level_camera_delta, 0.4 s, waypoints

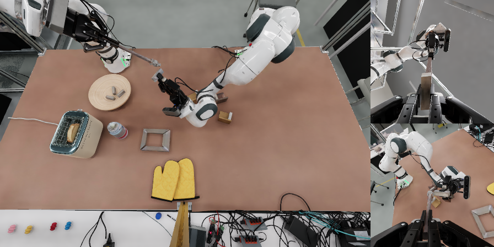R -253 380 443, 73 68 11, -18 34 -92, 8. L -123 525 418, -58 -74 34, 64 -67 -38, 17. Camera 931, -1 94 35, 100 1 0

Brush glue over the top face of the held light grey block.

R500507484500500499492 L500500500500500500483
